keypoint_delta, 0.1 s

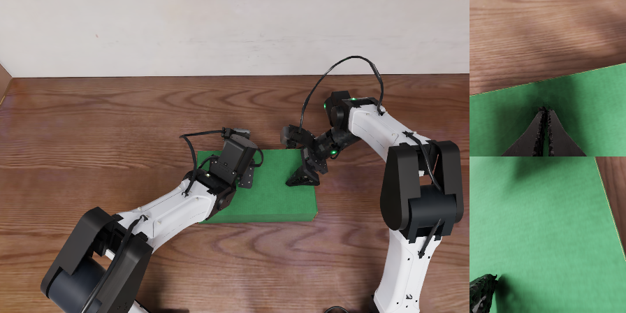R 132 737 388, -69 72 -13, 5 22 97, 93. L -1 716 392, 15 72 68, 98 -2 -20, 0. Camera 818, -1 87 50, 100 1 0

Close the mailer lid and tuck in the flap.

R496490508509507502504503494 L502506497499504497499504497
